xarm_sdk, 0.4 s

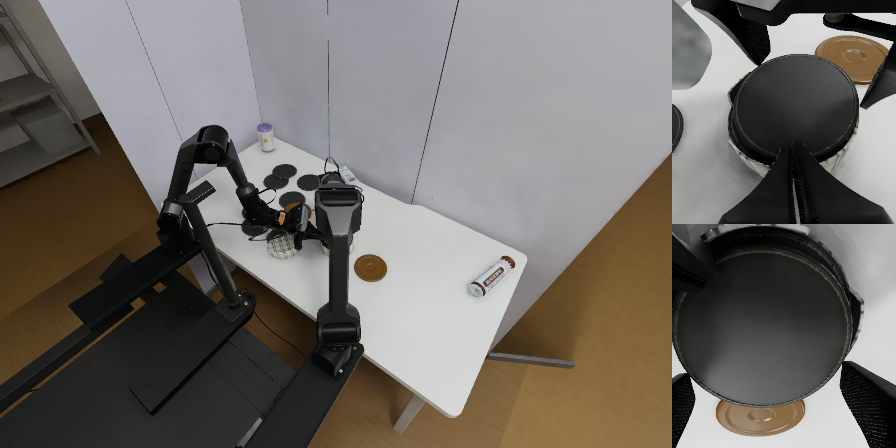R 310 -105 57, 0 -23 -97, 100 1 0, 96. L 279 -31 48, 49 -71 -50, -82 -57 0, 0. Camera -265 -489 890, 54 39 -74, 59 -81 0
right.set_servo_cartesian([310.4, -105.1, 57.0, -179.7, 13.4, 90.6])
right.set_gripper_position(821)
left.set_servo_cartesian([278.9, -30.7, 47.9, 179.5, -60.1, -54.7])
left.set_gripper_position(0)

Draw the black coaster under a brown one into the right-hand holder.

right.set_servo_cartesian([311.8, -95.8, 54.8, -180.0, 14.1, 90.9])
right.set_gripper_position(681)
left.set_servo_cartesian([278.9, -30.9, 47.8, 179.5, -60.3, -54.7])
